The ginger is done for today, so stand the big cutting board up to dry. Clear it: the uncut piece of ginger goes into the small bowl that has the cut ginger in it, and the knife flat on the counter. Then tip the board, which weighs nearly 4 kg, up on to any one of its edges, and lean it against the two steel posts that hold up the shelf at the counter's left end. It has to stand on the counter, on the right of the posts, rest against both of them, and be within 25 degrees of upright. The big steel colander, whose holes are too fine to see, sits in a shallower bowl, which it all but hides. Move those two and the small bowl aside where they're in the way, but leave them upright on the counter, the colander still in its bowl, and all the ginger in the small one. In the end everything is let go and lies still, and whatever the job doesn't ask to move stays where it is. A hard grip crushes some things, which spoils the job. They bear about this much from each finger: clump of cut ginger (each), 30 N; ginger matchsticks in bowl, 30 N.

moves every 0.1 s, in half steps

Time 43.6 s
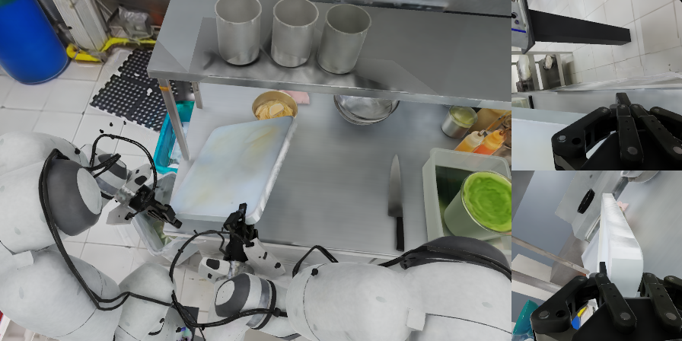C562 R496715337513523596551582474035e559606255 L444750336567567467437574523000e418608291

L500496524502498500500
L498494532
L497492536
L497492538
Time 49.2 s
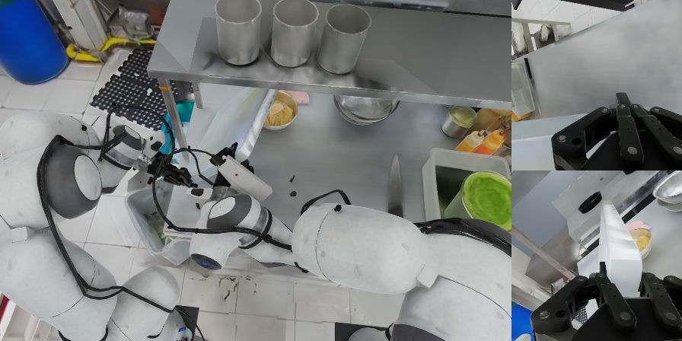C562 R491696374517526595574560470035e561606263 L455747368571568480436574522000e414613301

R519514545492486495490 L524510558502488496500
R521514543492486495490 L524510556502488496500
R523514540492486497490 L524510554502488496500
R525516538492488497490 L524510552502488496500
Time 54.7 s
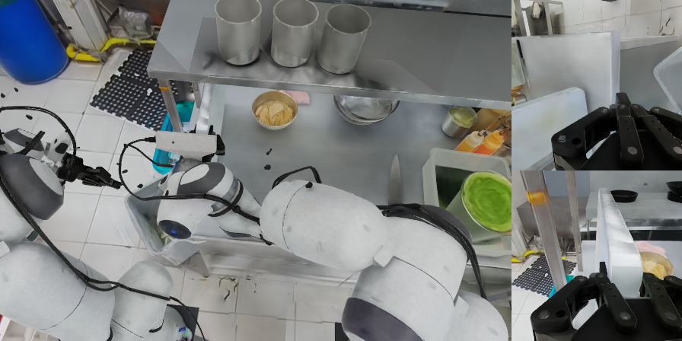C562 R465690387507532595600499493035e549613270 L398736363573568495432573512000e403613291

R410492536507508483490 L506498466498514494500
R420494536507508487490 L509496463498512494500
R430496535507502491490 L509494461498512496500
R436500533508498493490 L509494461498512496500
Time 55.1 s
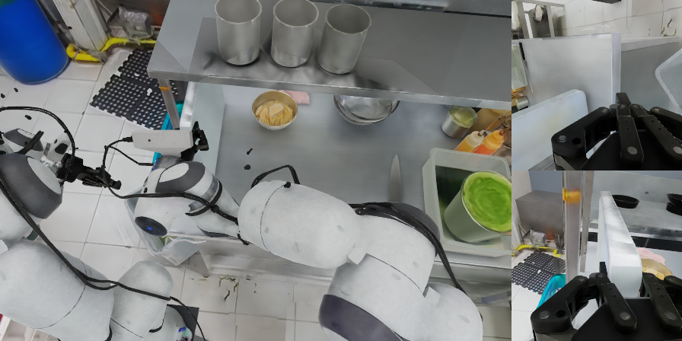C562 R456689389508531595599488495035e542617273 L398736362574567494434574513000e402614291

R444504528508496495490 L506496468498510498500
R446506526506494496490 L504496478498506498500
R444508526506492498490 L505498486
R442508526506492498490 L506498494
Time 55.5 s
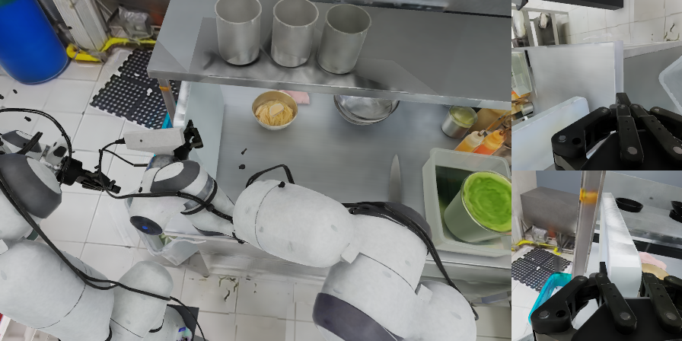C562 R452689389507531595598483499035e541619273 L398736359575566490436575514000e402614291

R442510526508492497490 L504498496
R440510526506492498490 L504498496
R440520524508486495490 L502498496
R437528522508482495490 L502498496
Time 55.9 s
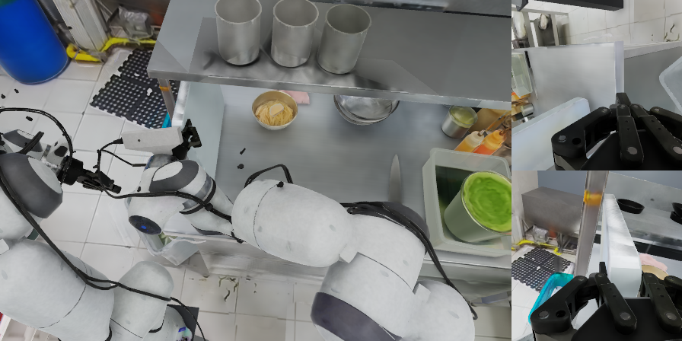C562 R451688390506530595598481500035e540619274 L399736359574566490435575514000e402613291

R441542518508482495490 L500498496
R445554516508484497490
R453566513508488499490
R457576511508490501490
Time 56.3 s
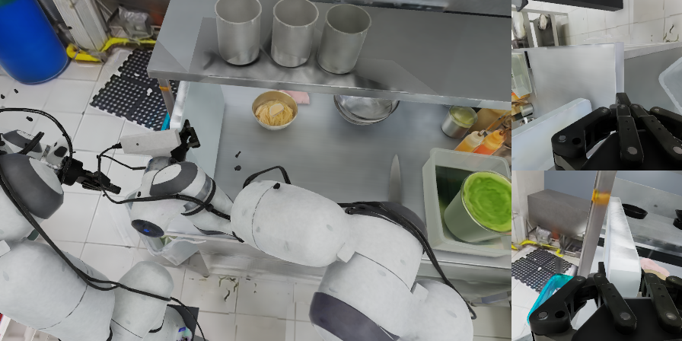C562 R450689389503528596598478503038e540619274 L399735359574566490435575514000e403613291

R461582511506494504490
R465584511506498504490
R467584510504502506490
R469588508504504506490
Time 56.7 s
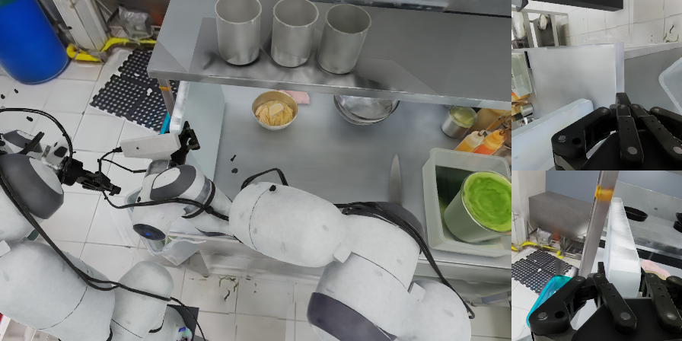C562 R449690389503526596597478503039e539620274 L399735359574566490435575514000e403613291

R470588508504506506490
R472588508504508506490
R473568510501508508490
R473550512499508510490
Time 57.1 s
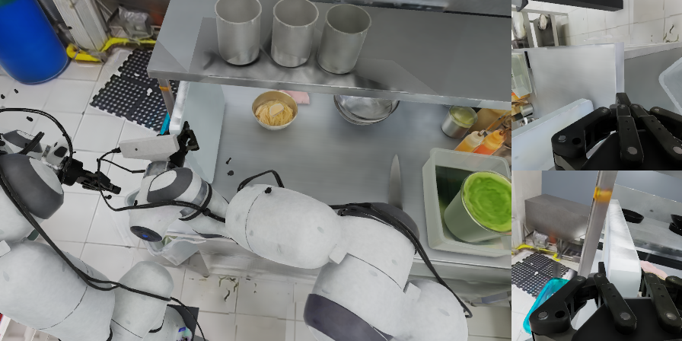C562 R449690389505524597598478501038e538621274 L399735359574566490435575514000e403613291

R475538512499510510490
R475528510499512510490
R475528510499512510490
R475530510501510508490
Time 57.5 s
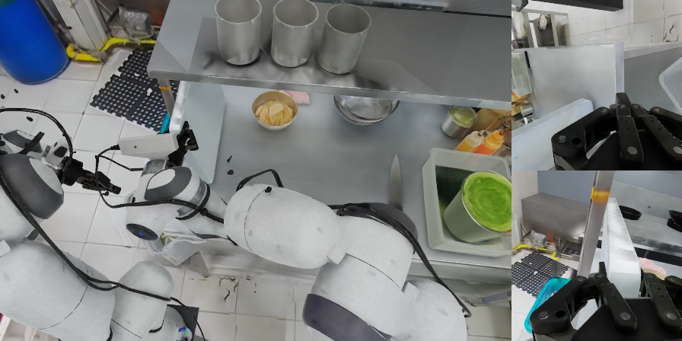C562 R449690389507526596598480498036e538621274 L399735359574566490435575514000e403613291

R473530510500508506490
R473532510502506506490
R473532510502506506490
R473532510502504506490
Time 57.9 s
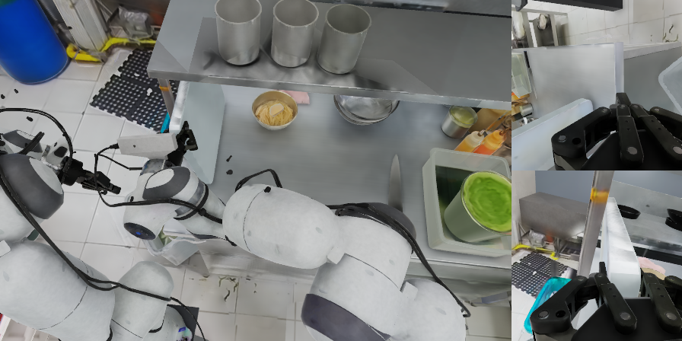C562 R449690389508526596598480497036e537622274 L399736359574566490435575514000e403613291

R475532510502504506490
R477532510
R483532509
R486532507
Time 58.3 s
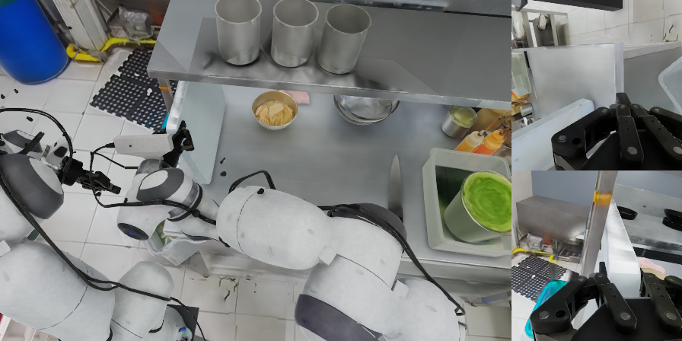C562 R447690390510524596598482494035e535623275 L399736359574567490435575514000e403613291

R488532507
R492532507
R492532507
R492532507
R492532507
R492532507
R492532507
R492532507
R492532507
R492532507
R492528507496498502540
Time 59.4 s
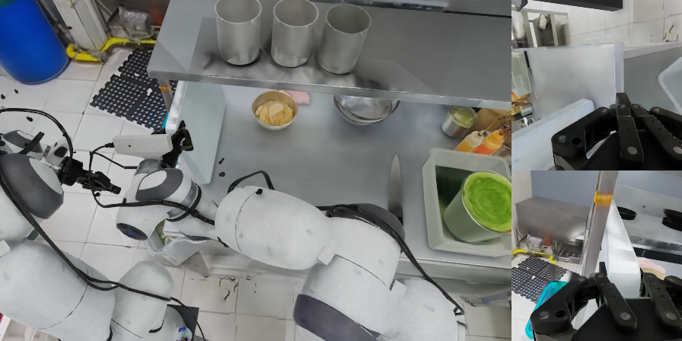C562 R447690390511524596598482494035e534624275 L399736359574566490435575514000e403613291

R492524507496498502540
R493512492496494500540
R496508476496492500537
R509524455494484496524
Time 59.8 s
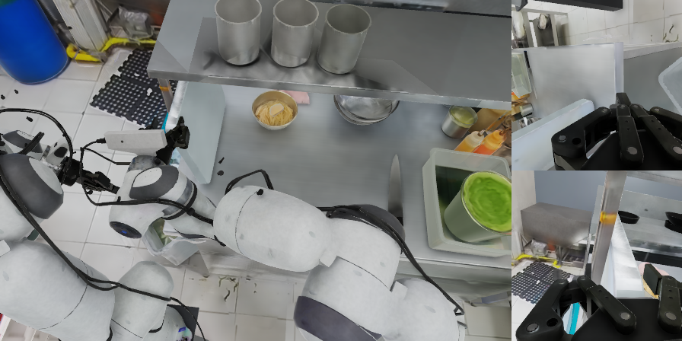C562 R443683389508522597599485495074e535623274 L399736359574566490435575514000e403613291

R520532438494478494511
R537538425492468495500
R552542416490462495500
R603554419488472497500
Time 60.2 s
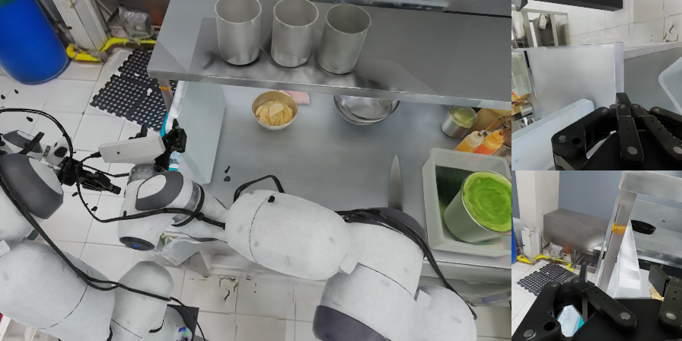C562 R440678382493520598598482510079e542617270 L399736359574566490435575514000e403613291

R651564423486482499500
R692574430486490499500
R714580435486494501500
R722582434486494501500
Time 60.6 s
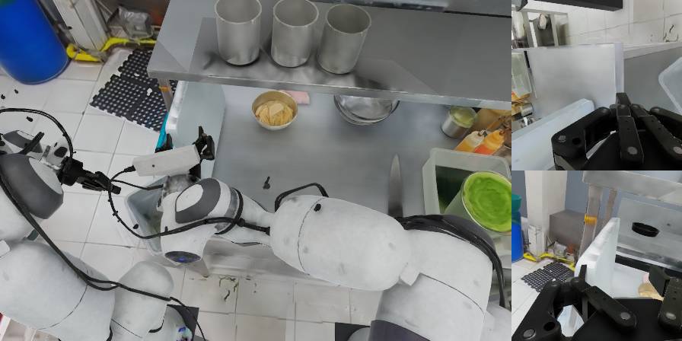C562 R459678375488519597597481516079e557608264 L399736359574566490435575514000e403613291

R722580430484494501500
R700578430484496501500
R680574431484496501500
R642570440486496501500
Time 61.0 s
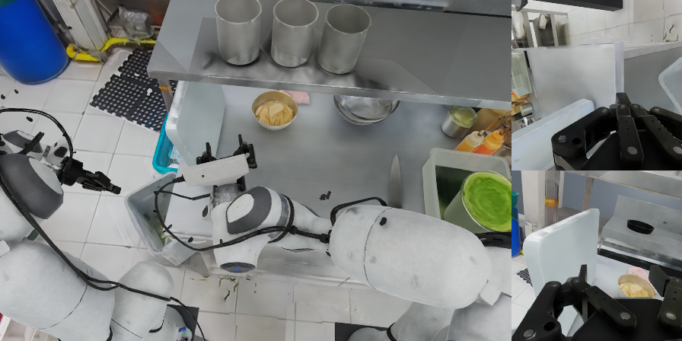C562 R483680370486520597597481518079e574603256 L399736359574566490435575514000e403613291

R613568448486496503500
R579568458486498503500
R556568466486498503500
R542566471486500503500
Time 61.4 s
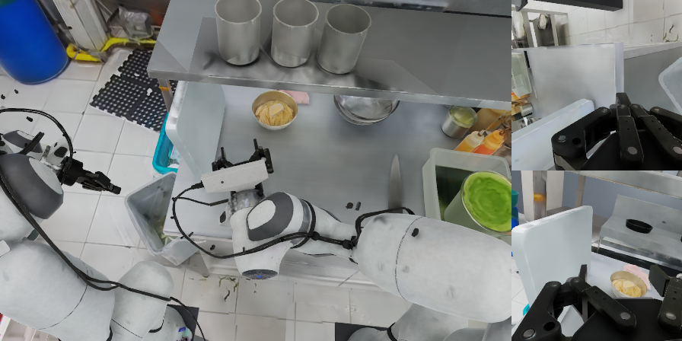C562 R491680368485520597596481518079e582602253 L399736359574566490435575514000e403613291

R536568473486500501500
R536566473486500501500
R536566473486500501500
R534558478488500501500
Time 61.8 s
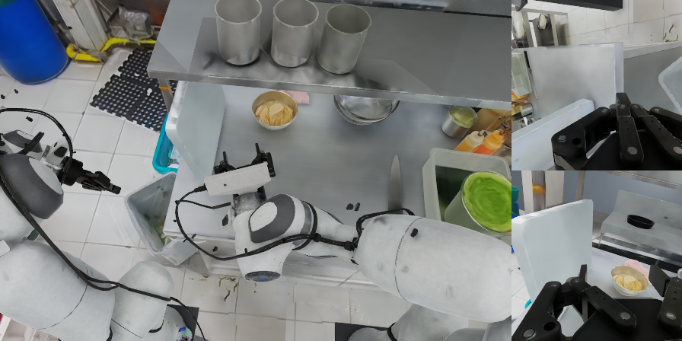C562 R492685366485523596596482519079e582602253 L399736359574566490435575514000e403613291

R527540482492500501500
R517520489
R508504493
hold
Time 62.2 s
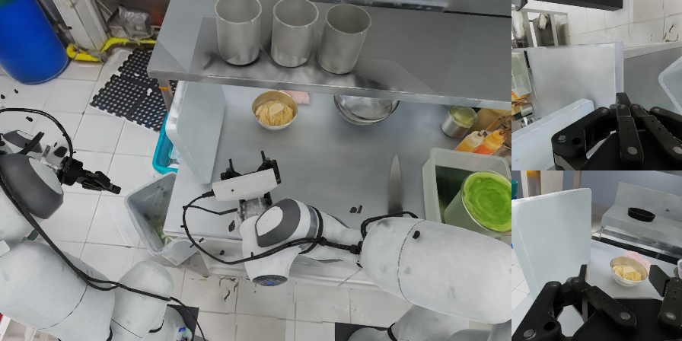C562 R495689364485526595596483520079e583602252 L399736359574566490435575514000e403613291

R498496502
R496498502
R496500504
R496502502
R496502502
R496502502
R496502502
R496502504
R496502502
R496502502
R496502502
R496502502
R496502504
R496502504
R498502502
R498502502
R498502502
hold
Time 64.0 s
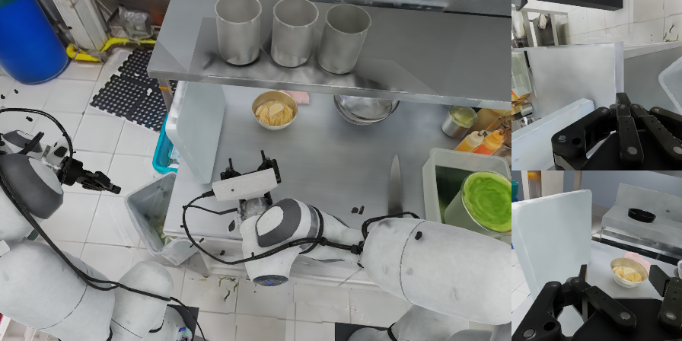C562 R495688364485525596596483520079e583602252 L399736359574566490435575514000e403613291

hold
hold
hold
hold
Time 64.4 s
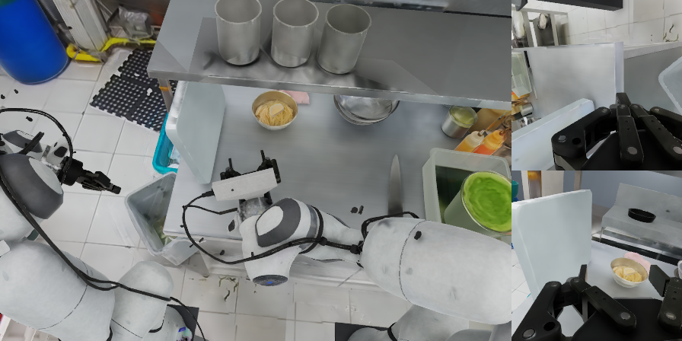C562 R495688364485525596596483520079e583602252 L399736359574566490435575514000e403613291

done
